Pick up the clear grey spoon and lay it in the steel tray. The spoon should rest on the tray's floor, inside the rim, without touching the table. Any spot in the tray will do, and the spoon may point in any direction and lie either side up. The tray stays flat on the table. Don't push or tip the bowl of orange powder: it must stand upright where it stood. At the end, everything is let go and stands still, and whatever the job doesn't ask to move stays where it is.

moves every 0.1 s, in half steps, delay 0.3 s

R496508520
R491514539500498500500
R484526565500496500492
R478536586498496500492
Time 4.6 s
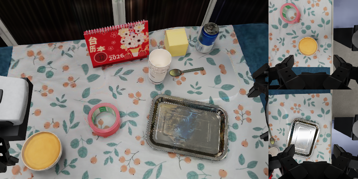C564 R566622293500600499507499400085e575537177 L443622281501600499505499400085e450538163

R475540588498494500494
R473544593496494500494
R472546597496494500494
R472548601498494500495
R476538580
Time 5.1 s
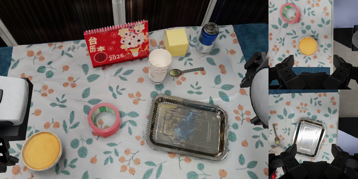C564 R564626304500600501508501400075e574534187 L443622281501600499505499400085e450538163

R477542578498496502493
R476544582498496502493
R473546589498496502493
R477540574
R475546576498496502494
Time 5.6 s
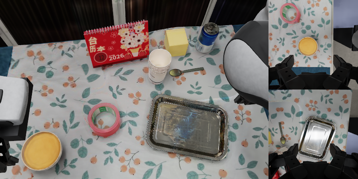C564 R561633318500600500510500401064e572530205 L443622281501600499505499400085e450538163

R474552580500494502494
R473556587
R477548572
R477554574500494500493
R477558576500494500493
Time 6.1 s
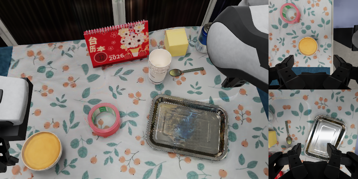C564 R558640330500600500512500401058e571531220 L443622281501600499505499400085e450538163

R476564584500494500495
R482554568
R484562569500494500494
R484568569500494500494
R481576574500492500500
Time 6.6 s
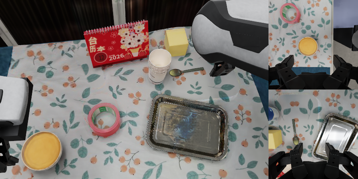C564 R555647341500600500513500401051e569533233 L443622281501600499505499400085e450538163

R485562561500494500500
R485570559500492500494
R485576559500492498494
R484586563502492498495
R488572551502494498500
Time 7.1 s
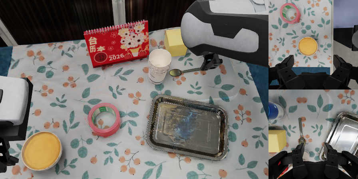C564 R553659351499600499514499401043e567539248 L443622281501600499505499400085e450538163

R489578545502492498500
R491578539502492498500
R492576537502492498500
R494560532502494498500
R495554526502494498500
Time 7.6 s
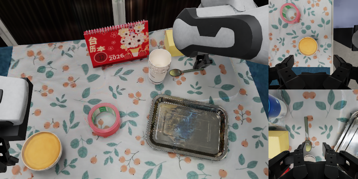C564 R551670357499600499516499401038e566545258 L443622281501600499505499400085e450538163

R495546522502494498500
R496542520502492498500
R496540518502492498500
R496536516502494498500
R496534514502494498500
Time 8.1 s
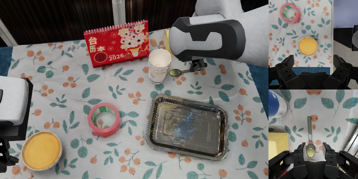C564 R550680360500600499517499402038e565551264 L443622281501600499505499400085e450538163

R497532512502494498500
R499530512502494498500
R499530512502494498500
R499524512
R499520510
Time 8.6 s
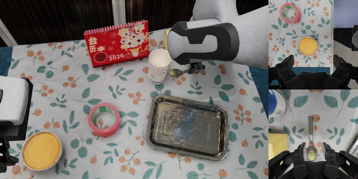C564 R550684361500600499518499402038e565553267 L443622281501600499505499400085e450538163

R499516510
R499512510
R499512510
R499512510
R499512510
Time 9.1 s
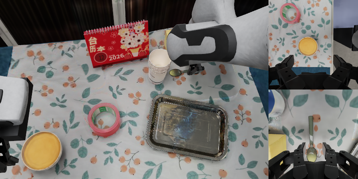C564 R550686361500600499519499402038e565554268 L443622281501600499505499400085e450538163

R499512508
R499512508
R499510506
R499508506
R499508506
R499506506
R497508506
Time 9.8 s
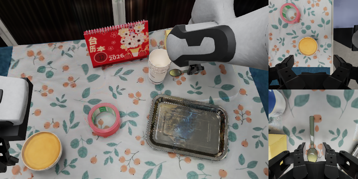C564 R550686362500600499520499402038e565554268 L443622281501600499505499400085e450538163

R498506504
R498506504
R500506504
R500504504
R500504504
R500504504
R500504504
R500504502
R500504502
R500504502
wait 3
R502512502
R502520504
R503526504
R503526504
R503524504
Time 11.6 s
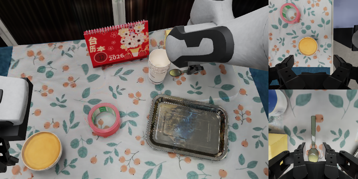C564 R550688363500600500521500402038e564555269 L443622281501600499505499400085e450538163

R503522504
R503516504
R506514503
R506512503
R506508503
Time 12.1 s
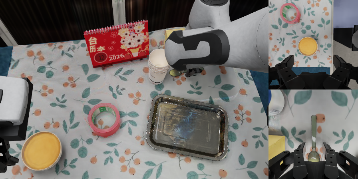C564 R550693363500600500521500402038e564558271 L443622281501600499505499400085e450538163

R506506503
R506502503
R506500503
R506500501
R506500501
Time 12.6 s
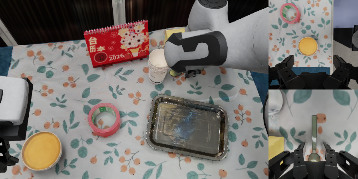C564 R549694363500600500521500402038e564559272 L443622281501600499505499400085e450538163

R506500501
R504500500
R504500500
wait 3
R502500500500502500462
R502500500500502500462
R500500500500500500465
R500500500500500500475
R500500500500500500485
R500500500500500500493
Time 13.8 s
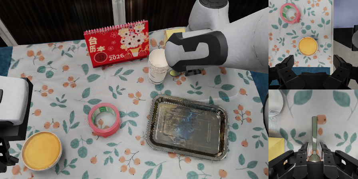C564 R550694363501600500521500402016e564559272 L443622281501600499505499400085e450538163

R500500500500500500492
R500500500500500500492
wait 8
R504484498
R506470497
R516442484
R526414465
R533398425
R540392384
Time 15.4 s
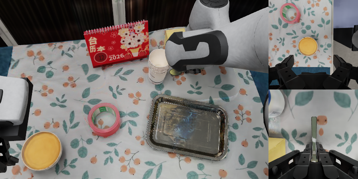C564 R551693364501600501521501402008e565557271 L443622281501600499505499400085e450538163

R531418389494502501492
R521438378494502501492
R511454374494502501492
R506464368
R503472394
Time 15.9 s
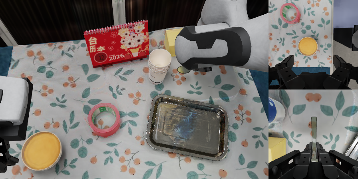C564 R556679356501600502521502402008e567548261 L443622281501600499505499400085e450538163

R494476395
R485482393
R480486383
R481486403
R475492402
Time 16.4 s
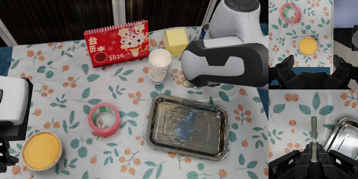C564 R557676340502600499521499402008e568540250 L443622281501600499505499400085e450538163

R470498400502506502492
R465504391502506502492
R470502410502506502492
R470508416502506502492
R473512424502508502492
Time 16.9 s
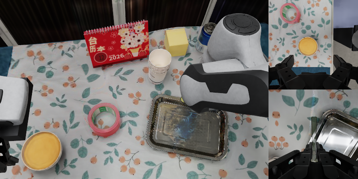C564 R553678326501600499523499403008e567537243 L443622281501600499505499400085e450538163

R472518428502508502492
R476516435500508502492
R478516445500508502492
R483516458500508502492
R486516464502508502492
